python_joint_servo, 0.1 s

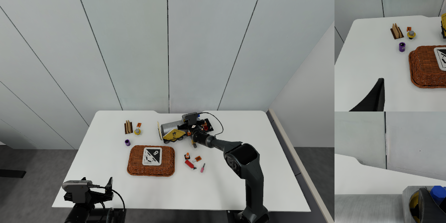R joints 29 120 -71 43 -26 -38, 519 -82 168, 87 23 -43, 26 -97 1, 12. L joints 1 1 -31 0 63 1, 110 316 311, 86 4 -52, 2 -100 -5, 100. Camera -60 24 955, 63 2 -77, 1 -100 -2
right.servo_j([0.507, 2.103, -1.245, 0.757, -0.451, -0.665])
right.gripper.move(0.012)
left.servo_j([0.025, 0.019, -0.544, -0.002, 1.091, 0.020])
left.gripper.move(0.100)

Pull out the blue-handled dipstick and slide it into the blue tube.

right.servo_j([0.508, 2.087, -1.251, 0.790, -0.437, -0.700])
right.gripper.move(0.000)
left.servo_j([0.007, 0.049, -0.553, -0.012, 1.083, 0.022])
